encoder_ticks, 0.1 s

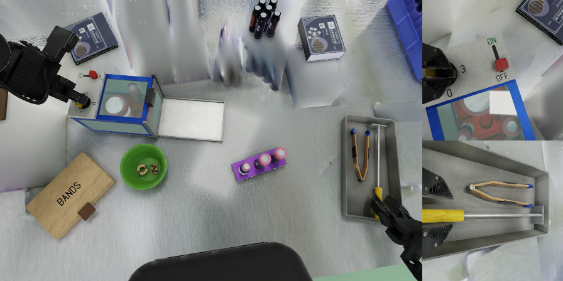R joints -70 -117 146 -114 -74 -28 -10, 171 -550 42, 67 -13 -73, -19 -98 0, 37. L joints -91 55 -83 -83 93 85 14, 505 366 182, 20 4 -98, -43 -89 -13, 14. Camera 176 -2 830, 27 -1 -96, -5 -100 0
1250,711,3704,753,1203,1727,1930,37,1018,2673,1103,1101,3109,3014,2209,14

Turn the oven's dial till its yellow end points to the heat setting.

1315,652,3614,696,1204,1767,1946,38,990,2676,1060,1039,2957,3012,2054,11
